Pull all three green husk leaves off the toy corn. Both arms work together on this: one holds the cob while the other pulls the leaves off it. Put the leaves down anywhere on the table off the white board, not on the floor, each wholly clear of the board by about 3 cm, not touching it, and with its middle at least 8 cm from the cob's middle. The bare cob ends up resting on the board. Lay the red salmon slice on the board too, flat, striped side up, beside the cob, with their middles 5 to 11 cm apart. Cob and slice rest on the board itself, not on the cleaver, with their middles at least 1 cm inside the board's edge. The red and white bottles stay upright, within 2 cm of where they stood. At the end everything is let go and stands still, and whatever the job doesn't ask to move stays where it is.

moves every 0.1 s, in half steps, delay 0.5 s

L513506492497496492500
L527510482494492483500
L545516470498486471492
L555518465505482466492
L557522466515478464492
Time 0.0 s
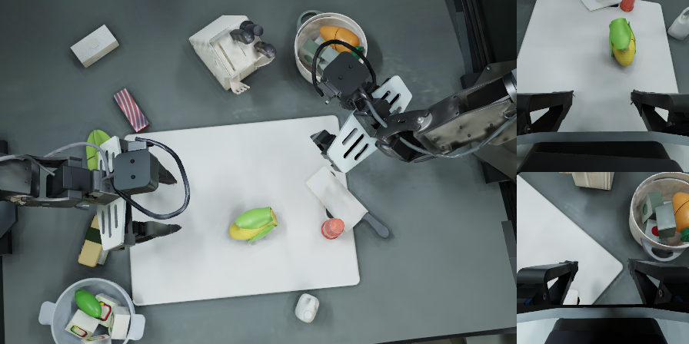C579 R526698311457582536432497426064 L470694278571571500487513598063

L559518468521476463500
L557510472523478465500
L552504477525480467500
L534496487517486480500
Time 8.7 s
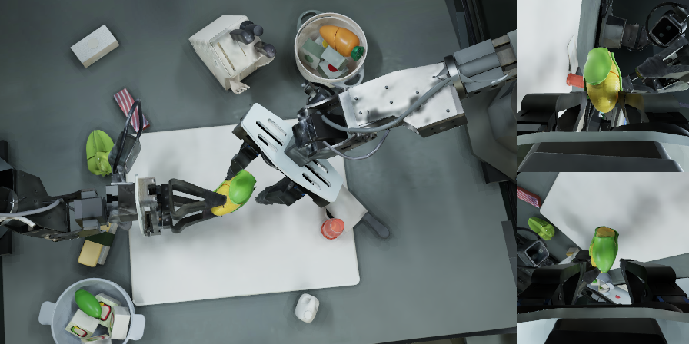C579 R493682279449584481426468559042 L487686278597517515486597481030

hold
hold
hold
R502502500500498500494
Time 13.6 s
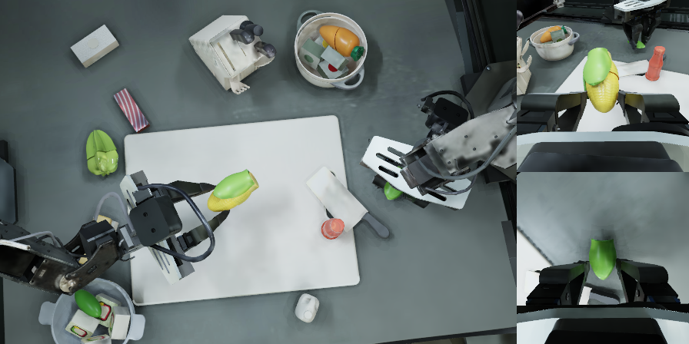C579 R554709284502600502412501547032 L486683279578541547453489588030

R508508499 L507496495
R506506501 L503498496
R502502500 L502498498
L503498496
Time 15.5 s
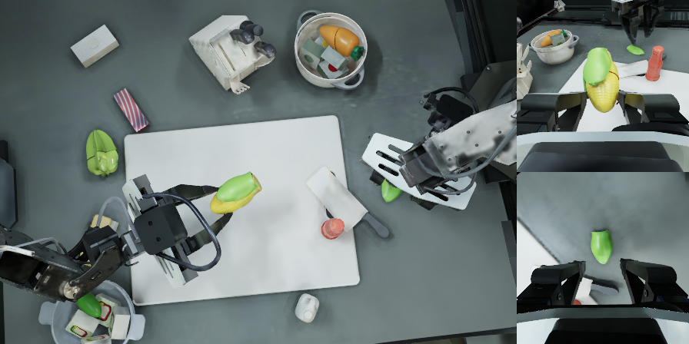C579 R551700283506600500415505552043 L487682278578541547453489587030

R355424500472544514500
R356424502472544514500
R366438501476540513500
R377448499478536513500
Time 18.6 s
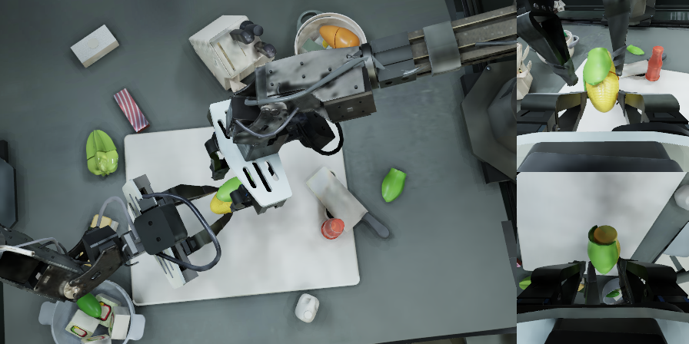C579 R489682277480593468457521588043 L487682278578541547453489587030

R500502500500500500494
R500500500500500500488
R500502502500500500488
R500500500500500500488
R502502502500500500488
R502502502500500500488
R500502502502500500494
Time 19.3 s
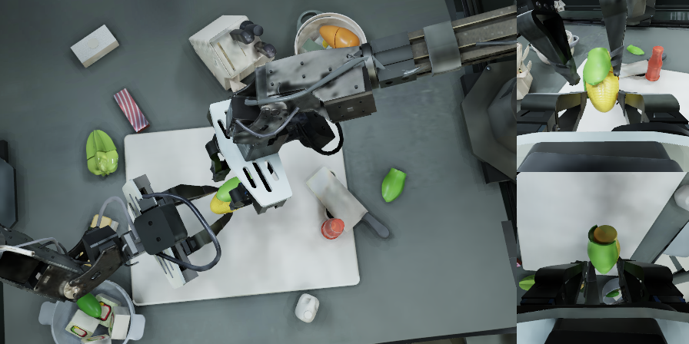C579 R489682277480592468457521588034 L487682278578541547453489587030

R500502502502500500494
R500494502500500500494
R498486502500500500504
R497474504
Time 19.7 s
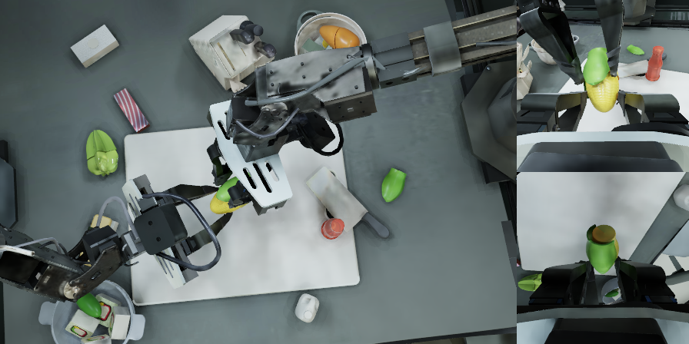C579 R489682277480592467457521588029 L487682278578541547453489587030

R493462505
R491452507
R491450509
R493468505
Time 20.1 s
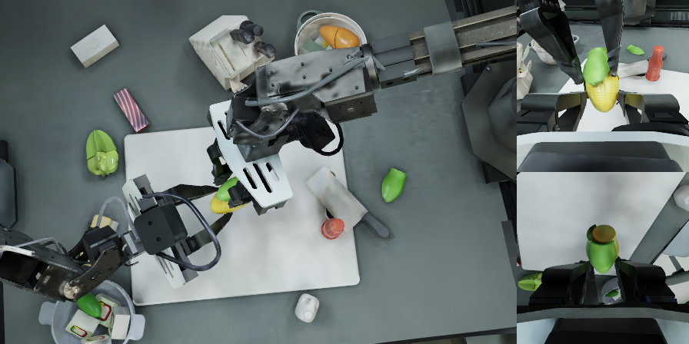C579 R489682277480592468457521588029 L487682278578541547453489587030

R493482503
R496492501
R496494501
R496496501
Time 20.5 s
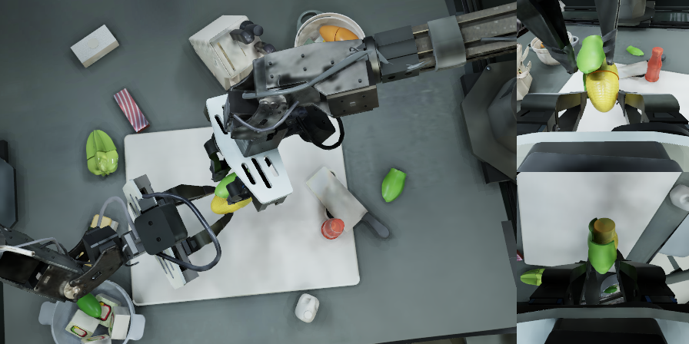C579 R488676278480593468456521587029 L488682278578540547453490587030

R496496501
R498498502
hold
hold
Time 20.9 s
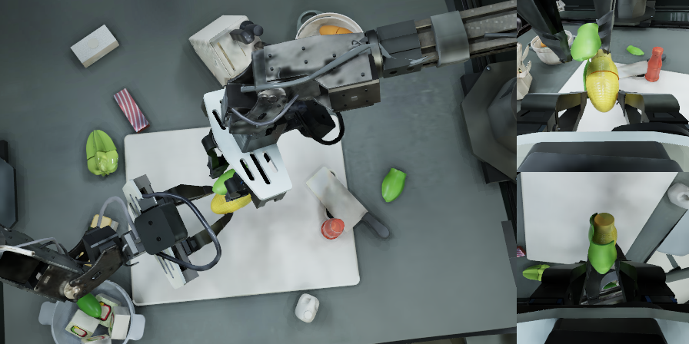C579 R488674278480593468455521587029 L487682278578541547453490587030

hold
R527510508502490500500 L498500500502502500490
R554522516506476501500 L498500500504502501490
R589534527510462501500 L500500502518508503490
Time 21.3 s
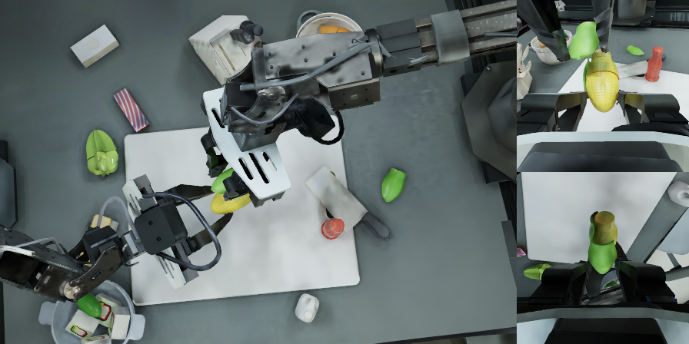C579 R488673278480593468456521588029 L487682278578541547453490587030

R610546534512454502500 L502498500531516506490
R626554538512448502500 L500500500551524513490
R634558541512446502500 L502498500563530515490
R636560539514446500500 L502498500570534516490
R636560539514446500500 L500500500574534517490
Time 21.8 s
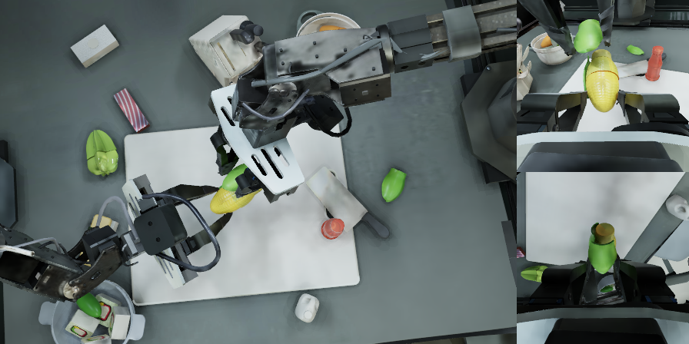C579 R495676281483593468445518582029 L487682278579539547454486588030

R632564539514448500500 L500500498576536517490
R630568539514450500500 L500502498576536517490
R620574537512454500500 L500500500574536517490
R610578534510460497500 L499500506574534517490
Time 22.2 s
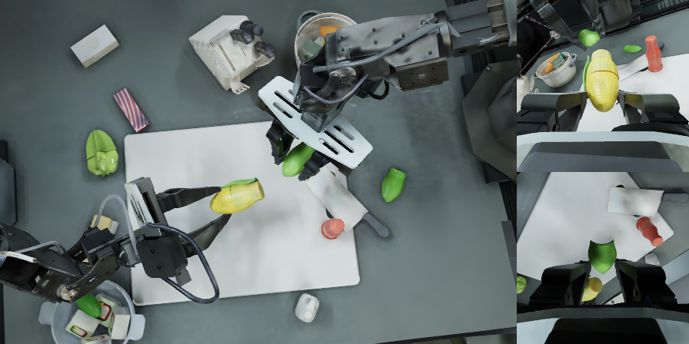C579 R517683288489595471421510560029 L488682277584530545473451583030

R593582527508468497500 L501500510574532517490
R581584524509474495500 L501502510574532517490
R562576517507482495500 L499502510572532516490
R549568513505486495500 L498502512570532516490
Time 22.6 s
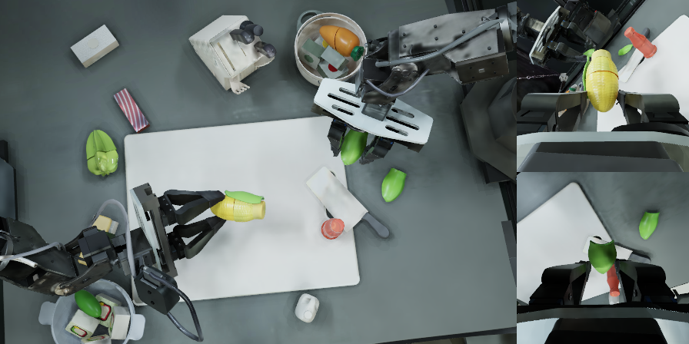C579 R538692294494597476406503533029 L488682273592520534499415553030

R535558507501492494500 L499502510559526514490
R528548504501496492500 L499502510549522513490
R522534501501498492500 L499496508525512506490
R520526501501496492500 L498494512508502501490
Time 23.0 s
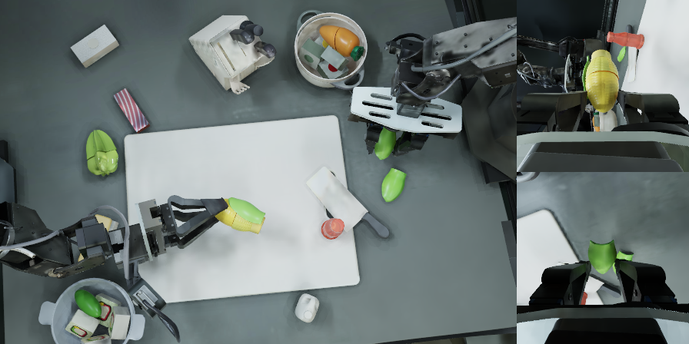C579 R550703299496598480402500518029 L488683271596516521516401505030

R522522499499496492514 L499494510
R520520499501496492514 L498496512
R522520501501498490509 L498494512
R522520501501498490500 L498494512
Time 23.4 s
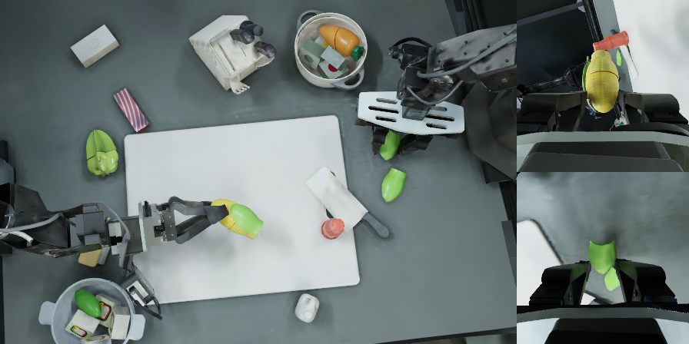C579 R552708300496598481401499515029 L488685271598519511521406472030

R516514500501498494500 L498496512
R510508499 L499496506
R506504499
hold
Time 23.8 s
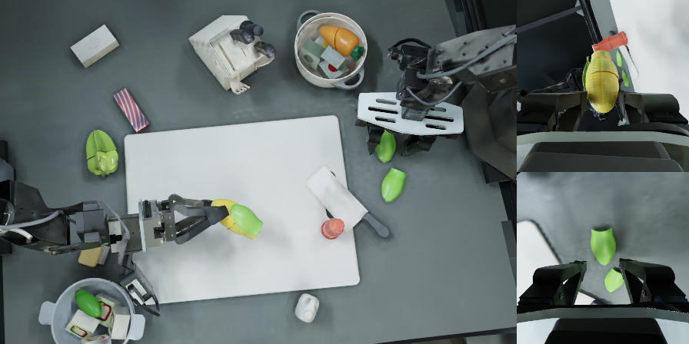C579 R553709300497598481401500515041 L488685271598519510521407469030

hold
hold
hold
hold
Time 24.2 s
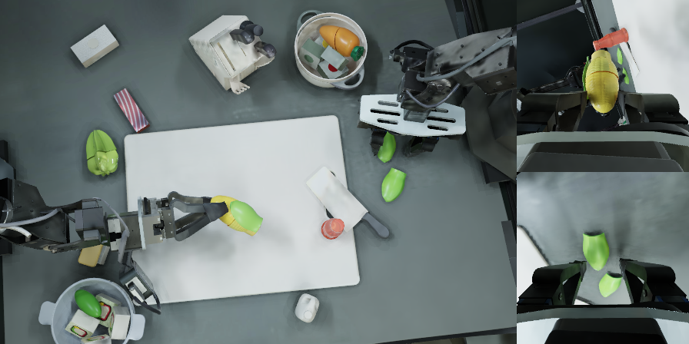C579 R555711300499598481401502515041 L488684272598519511521407470030

hold
R496482499
R494464497500498500500
R473434490501490508500
R454414483504482515500
R429406472509466521500
R408406463512452528500
R390414452515440534500
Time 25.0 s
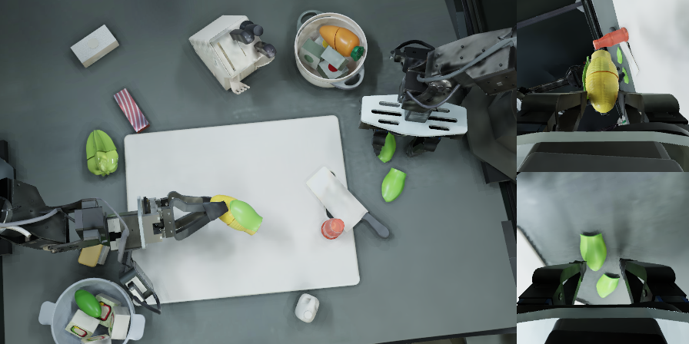C579 R556710300501598481401504514041 L488684272598519512521407471030

R382424447517432537500
R376432446519428539500
R375434444516426541500
R371434443516426543500
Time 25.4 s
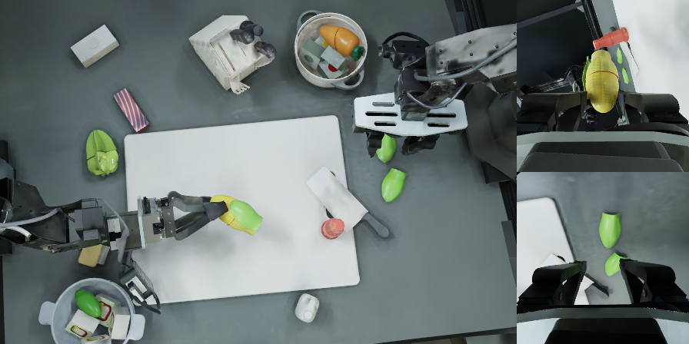C579 R548698297497599484400496499041 L488684272598519512521407471030

R371434443516428543500
R380446447515438538500
R388458448511448534500
R409480459507466523500
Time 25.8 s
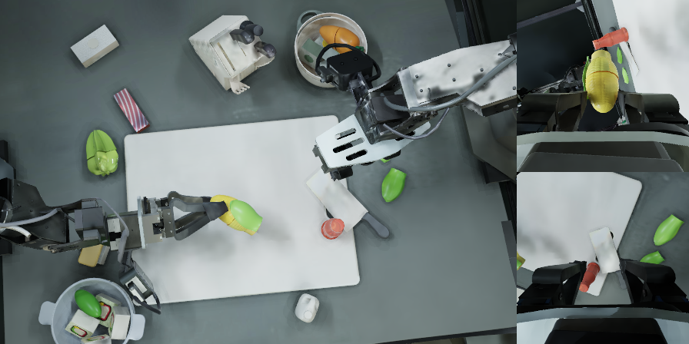C579 R526686287480598490416478450041 L488684272598519512521407471030

R426496467504478517500
R443508478500490512500
R452510481499496510500
R464508485499498508500
